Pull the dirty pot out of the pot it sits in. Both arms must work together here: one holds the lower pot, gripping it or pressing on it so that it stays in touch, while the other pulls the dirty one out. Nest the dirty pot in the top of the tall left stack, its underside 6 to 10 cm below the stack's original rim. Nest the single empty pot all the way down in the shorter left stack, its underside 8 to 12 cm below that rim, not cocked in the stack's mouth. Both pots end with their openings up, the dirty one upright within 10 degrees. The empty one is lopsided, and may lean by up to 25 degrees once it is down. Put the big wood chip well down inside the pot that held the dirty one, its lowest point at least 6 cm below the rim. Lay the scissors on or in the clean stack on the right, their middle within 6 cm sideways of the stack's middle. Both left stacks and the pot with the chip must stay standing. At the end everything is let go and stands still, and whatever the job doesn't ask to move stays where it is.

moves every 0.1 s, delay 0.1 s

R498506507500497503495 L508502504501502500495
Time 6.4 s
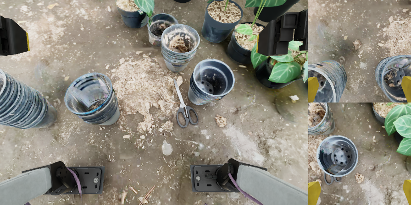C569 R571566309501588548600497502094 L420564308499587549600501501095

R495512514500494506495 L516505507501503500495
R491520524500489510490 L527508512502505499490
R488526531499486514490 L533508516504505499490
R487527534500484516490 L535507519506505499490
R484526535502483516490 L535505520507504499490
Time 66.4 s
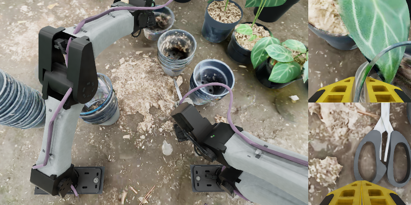C569 R529644286490590543595495531000 L487618392498563577597484516010

L500502500
hold
L501498500
L500498500
L501498500
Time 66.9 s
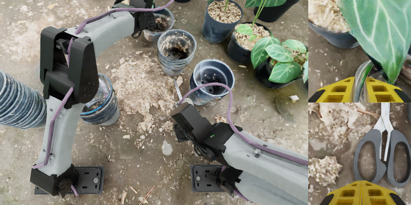C569 R529644286491590543595495531000 L487619392498564577597484516010

R502499500500500500540 L492493494
R503499500500500500540 L485488489
R505501500500501500540 L473482482
R507502499500501500540 L466462482503499498500
R511504500501501500540 L463448488503505496500
R512503500501501501527 L463447492500511496500
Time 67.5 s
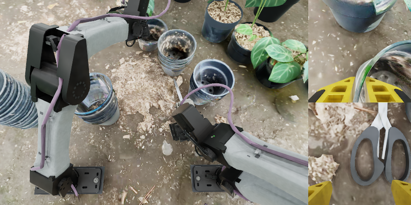C569 R531645285492590542595494530083 L478623384496570572598488517010

R511503501502501502512 L470454490498515496500
R510502502 L475465481494517498500
R509504503 L483470469494515499500
R508505503502500502500 L488467463495513499500
R503507504 L490460460498510499500
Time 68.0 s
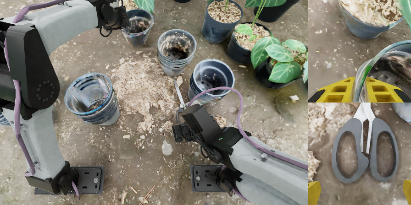C569 R537648285493590543596495526094 L466613380507573568599485505010

R499508506 L489453463500507498500
R496506510 L487451464501505498500
R494504514502499502500 L486454464501505498500
R493502517502499502500 L486458462500504499500
R491498521503499503500 L487461461499504499500
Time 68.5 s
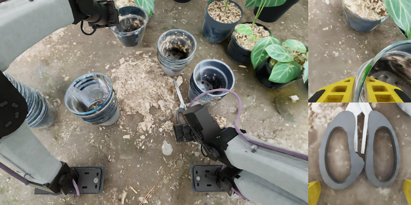C569 R537652286493590542596495526094 L462599370513572568599484499010

R493498520 L488461460499504499500
R494498518 L488462459499504499500
R496498512 L487463458499504499500
R497498508 L487464457499504499500
R498498504500498500495 L487467456498504499500
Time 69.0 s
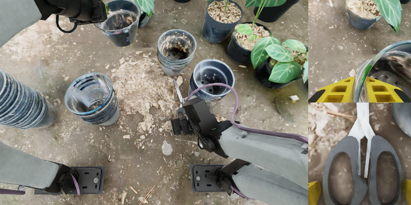C569 R535652292491589544596496526094 L457585358515571568598483496010

R498498504500499500495 L487469454498504500500
R499498504500499500490 L487473453497505500500
R499498504500499500490 L487475451497505499500
R497494501500499500490 L487478450497506499500
R495491498500500500495 L487480448497506499500
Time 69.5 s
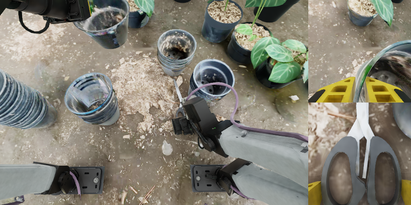C569 R535652292491589544596496527086 L452573344518571568598483492010

R492488493501500500495 L488484447495508499500
R489486490501500500495 L489488446493509499500
R487485488502502501505 L490495445492510499500
R487485488502504500500 L491499443491510499500
R488485489503505500500 L491502442492510499500
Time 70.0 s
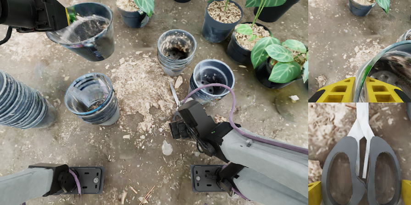C569 R532649287490590541595496532086 L445567328522574564598482487010

R489484490503506500500 L492505441493510499500
R495487497504506501500 L493510444493510498500
R499490502504506501500 L496511448493511498500
R501492505504506501500 L500509461494509498500
R500493506504505500500 L504512472495508498500
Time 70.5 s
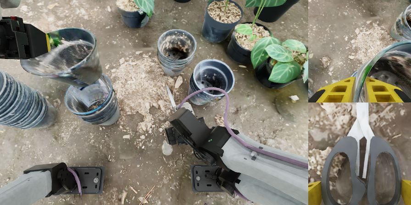C569 R529647282491591540595496531086 L438569310526578556596482481010

R499493507504504501500 L506516480496507497500
R498492507505503501500 L505513484497505497500
R497493507504502501500 L505511488499503497500
R497494506503502501500 L506507491501503497500
R498496504 L505507492501502497500
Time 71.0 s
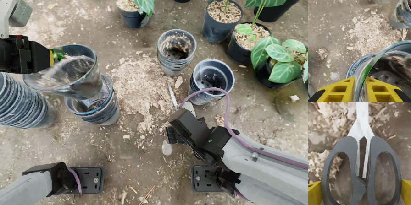C569 R529645284492590543596495528086 L439576307529581551595480478010

L505504495502502498500
L504502496503502498500
L504502496503502498500
L504503495503502498500
L504503495502502498500
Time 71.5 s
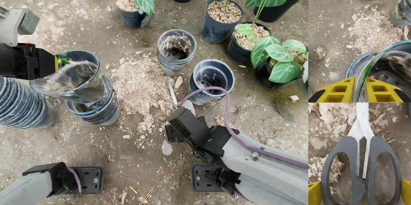C569 R528645284492589544596496527086 L439580307529581551595480477010

L504501495502501497500
L504498496502501497500
L504496495502501497500
L504495495502501497500
L504495494502501497500
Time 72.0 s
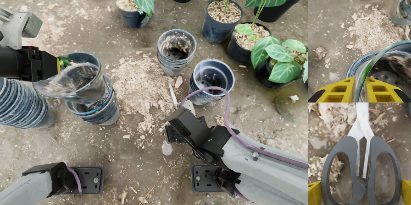C569 R529645284492589544596495527086 L439581307529581551595480477010

L504496494502501498500
L504496495
L503498497
L502500498
L501501499
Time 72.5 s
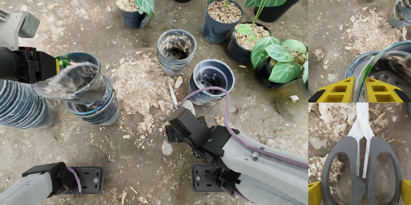C569 R529645284492589544596495527086 L440580306531579553595479476010

L501502499
hold
hold
hold
hold
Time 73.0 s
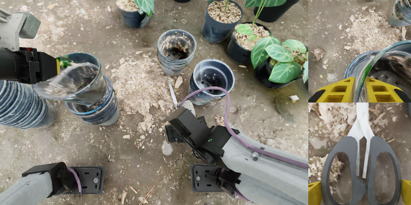C569 R529645284492589544596495527086 L440580306531579552595479476010

R500490498501500501500 L500508500
R500480496 L499516501
R500466495502501502500 L499523502
R501458496502503502500 L499523505
R506457495501504500500 L499521508503500500500
R511459493500505498500 L498520509504500500500
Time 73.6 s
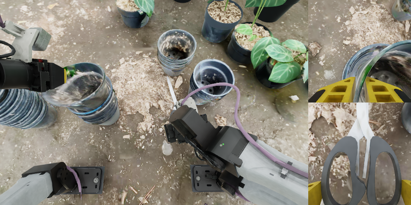C569 R526631284486586548596500528086 L440591304532581549595477477010

R515462492499505497500 L498515510505500501500
R516461493500505497500 L499511509505500501500
R518460498500506497500 L498507509505500501500
R519460502500507497500 L498507508505500501500
R524464510499507496500 L499509507504500500500
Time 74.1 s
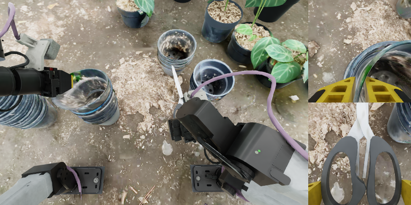C569 R528614283487585550597501525086 L440598306532581550595478476010

R529468515499507496500 L499509506503500500500
R534477519497505495500 L499504506503500500500
R532482520496501496500 L499499506503500500500
R531491521495499497500 L499497506503500500500
R528496522495496498500 L499497505
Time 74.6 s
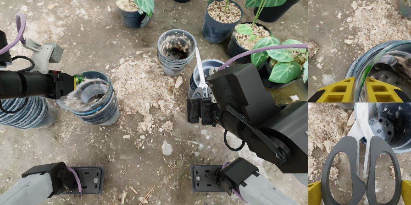C569 R543603292498586550600497509086 L440601306531580550595478476010

R516498515497494500500 L499498504
R511499516499493501500 L499498504
R509499517500493502500 L499498504
R511497520501496502500 L499498504
R507496517502497502500 L499498504
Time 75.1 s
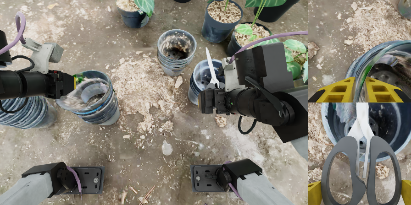C569 R552606296501590543599495510086 L440601306532580551594478476010

R502498515504496502500 L499498503
R500501512504496502500 L499499503
R501504511503498502500 L499499502
R501506509502498502500 L499500502
R500510506
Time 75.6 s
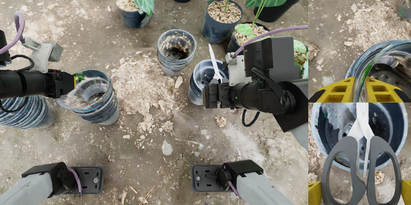C569 R554606300500590545599494512086 L440600307532579552594478476010

R499512503
R498513503
R498512503
R498509504
R498506503
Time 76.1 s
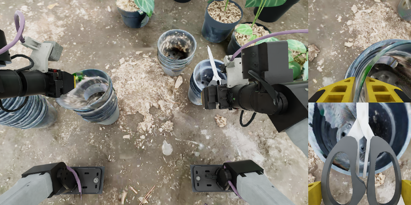C569 R554610300500590544599494512086 L440600307532579552594478476010

R498504503
R499504502
R499504502
R499504502
R499503501
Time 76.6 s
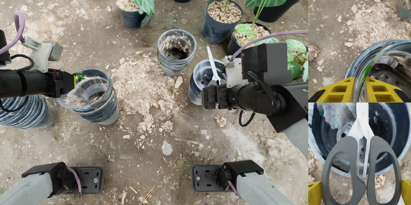C569 R554610300499589545599495512086 L440600307532579552594478476010

R498502501
hold
hold
hold
hold
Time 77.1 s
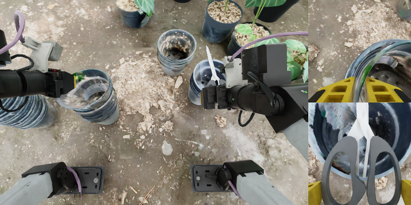C569 R553611301498589545599496513086 L440600307532579552594478476010

hold
R501501501 L500500499500500501519
R501502503 L499500499500500501519
R500502504 L500501499499500500512
R500502504 L500502497
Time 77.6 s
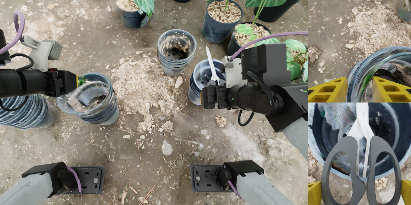C569 R553611301498589545599496513086 L440600308532579553595479475028

R500501503 L500502497
L500502497
R500500501500500500514 L498493496
R500500500500500500509 L496484496
R500500500500500500507 L494471497
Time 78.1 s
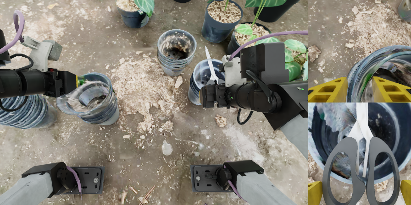C569 R553611302498589546599496513094 L439599307531580552595478476028

R500501498 L493461498
R500492496 L497459491503504503500
R500481495 L502461484504508505500
R497469494500501500500 L507464476504510507500
R493460495502503500500 L507462473506510508500
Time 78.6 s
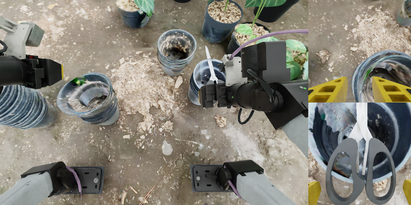C569 R553609302498589545599496513094 L436586307529578555595484473028

R481468495505508500500 L508463472506509508500
R471480494507514500500 L509464471506509508500
R466492495508519499500 L508469474505509508532
R470495499510523499500 L508474476505508508532
R473499505513527499500 L505484483502506506517
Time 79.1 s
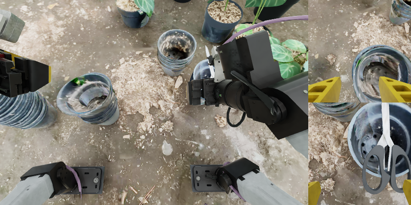C569 R538601300499585552599495509094 L438570298527575561593498463059

R474500510516529500500 L504492488500504504500
R475502515519530501495 L502496493500502502500
R477503518522531502495 L502498496
R480505522524531502490 L502497497
R481505523526530502490 L502496497
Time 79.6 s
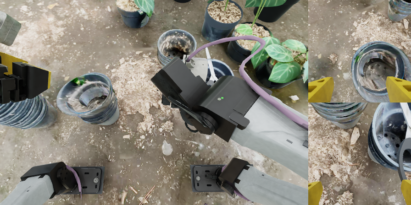C569 R525608302517578561598492483086 L439569296526575560592500460060

R484506526527529503490 L502496497
R484505528528528503490 L501496498
R487507530528526504490 L501497499
R489509532527524503490 L500498500
R493511533525522502490
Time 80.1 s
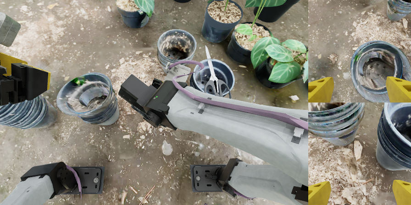C569 R519618310537563569588499453067 L439568295526575561591501460060

R496512534524520501490
R499513534522518501490
R504514535521517500490
R506515534520516499493
R506517533520516498500
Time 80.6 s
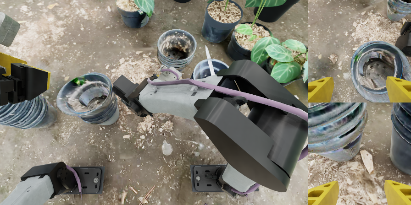C569 R517630322550551570577511437049 L439568295526575561591501459060

R507519530517513498500
R508521527515511497500
R511521523511507497500
R511521521509504497500
R510512518507502496500
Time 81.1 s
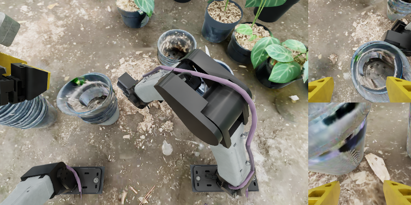C569 R519642332558544568567521429049 L439568295526575561591501459060

R510505516505501495500
R512501514503500493500
R514499513502500492500
R515500511501500492500
R515500511500501492500
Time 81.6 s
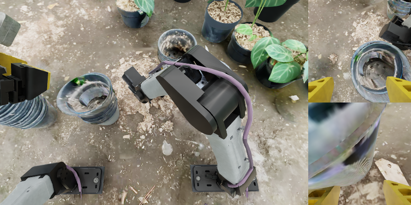C569 R521643339557543570567526430049 L439568295526575561591501459060

R515500511500501492500
R515501511500501492500
R512502507500501493500
R509502502499501493500
R502500489495499494500
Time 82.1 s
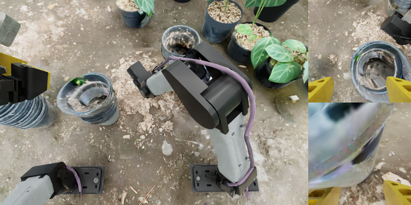C569 R524643344557541571568525431049 L439568295526575561591501459060

R497499478492498495500
R494495468487496497495
R493491464486495499495
R494487469488495500500
R498487474485494501500
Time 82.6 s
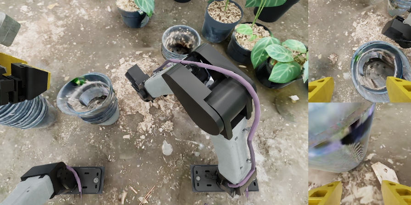C569 R521642336554549568571517432044 L439568295526575561591501459060

R502492476482493501500
R504495479483494500500
R504495481484494499500
R505497482484494498500
R506497482485493498500
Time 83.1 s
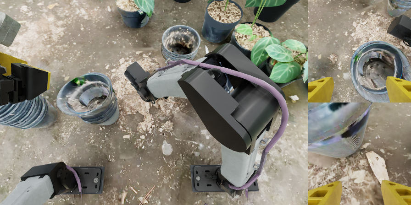C569 R520640331546563563576510435044 L439568295526575561591501459060

R507495482485494498500
R508494484486494499500
R508494485486495499500
R508495486489496498500
R508497488492497497500
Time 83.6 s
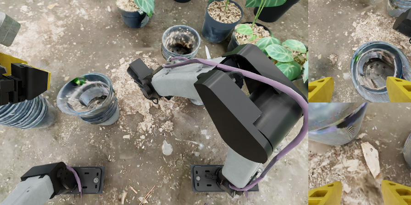C569 R520639328539573556580503440044 L439568295526575561591501459060

R507497490495498496500
R508497492496499496500
R507496494497500496500
R507495494498500496500
R507495495499500497500
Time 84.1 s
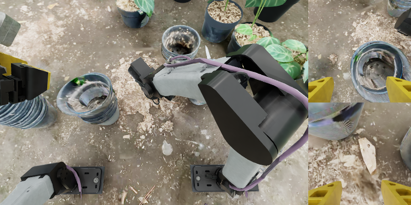C569 R520639326539575554581500441044 L439568295526575561591501459060

R506495497
R505496498
R504498499
R503500499
R502500500
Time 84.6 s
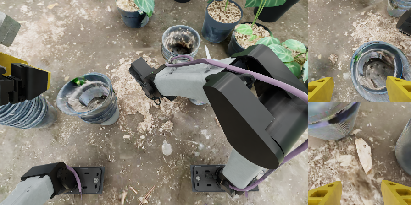C569 R522638325540575553581498442044 L439568295526575561591501459060

hold
hold
hold
hold
hold
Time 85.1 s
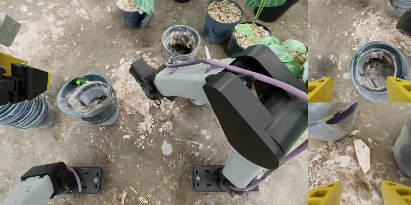C569 R522638325541574553581498441044 L439568295526575561591501459060

hold
R504508506502501499495
R508516512504501499495
R512525518506502499500
R514533521506501498500
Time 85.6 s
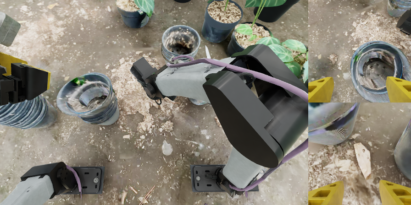C569 R524640327542572555580500440040 L439568295526575561591501459060

R510530517505500498500
R506523514504499498500
R502515511502499499500
R501514508
R503516504499499498500
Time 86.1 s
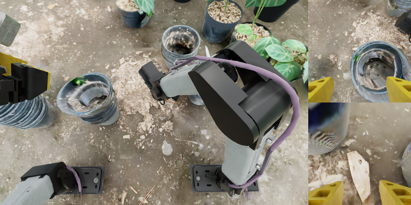C569 R528647331544569557579500439040 L439568295526575561591501459060

R504517502497499498500
R503515501497499498500
R502512500
R500509500
R499509500
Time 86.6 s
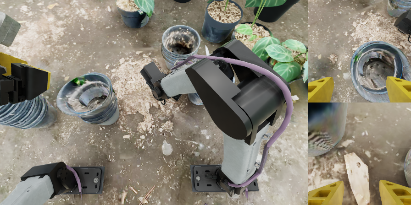C569 R530650332545569557580498439040 L439568295526575561591501459060

R500509500499500499495
R500509500499500499495
R500507500499500499490
R499503501499500500490
R499503500499500500490
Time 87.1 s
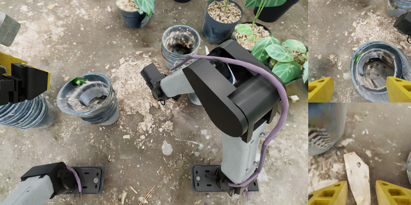C569 R530651332546569557579497439029 L439568295526575561591501459060

R499503499498500500490
R499503499498500500490
R500503498498500500490
R500503498498500501495
R499502498499500501495
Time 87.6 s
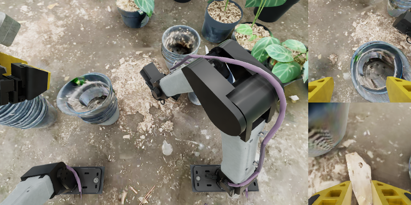C569 R530651333546568557579497439021 L439568295526575561591501459060

R500503497499500501495
R500503498499499501505
R500503498
R500502498
R498497497
R497492496
R495484493
R492477490
R491470488
R488465490503500502500
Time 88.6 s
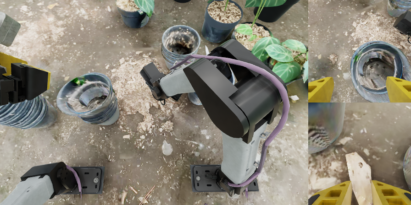C569 R530650331546570554580494440021 L439568295526575561591501459060

R488468496505501502500
R491473502506502503500
R494479505506502502500
R493480507507501503500
R492480509508501503500
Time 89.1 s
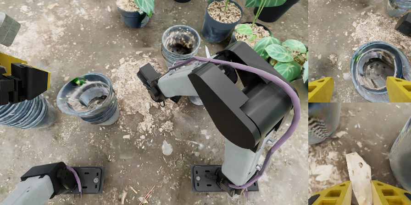C569 R529647326547572552580491440021 L439568295526575561591501459060

R491479509508501503500
R492481509507500503500
R494485508506500502500
R499492504504500500500
R501497502
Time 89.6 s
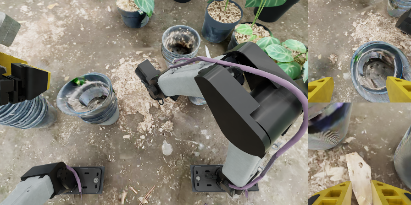C569 R527642328544571555580498440021 L439568295526575561591501459060

R501499502
hold
hold
hold
hold
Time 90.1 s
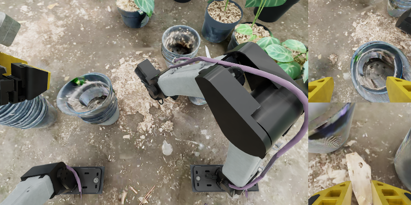C569 R527642329545569557579498439021 L439568295526575561591501459060

R501502499
R501502499
R501502499
R501502498
R501502498
R496493495497497500500
R491484492495494500500
R485472488493490501500
R480462487492487502500
R478457488490484503500
R478458488488483503500
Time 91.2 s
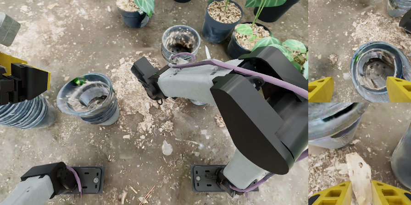C569 R522631326539571559585496448021 L439568295526575561591501459060

R482460489485481502500
R484462490484480502500
R487461493485479502500
R490460497486479502500
R494460503486478503500
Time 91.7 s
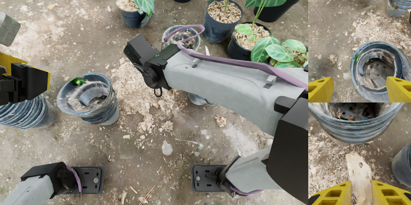C569 R515614325524579557595493469021 L439568295526575561591501459060

R499460509487479503500
R503464516487478504500
R503467519488477504500
R505475524487477504500
R505484528486477503500
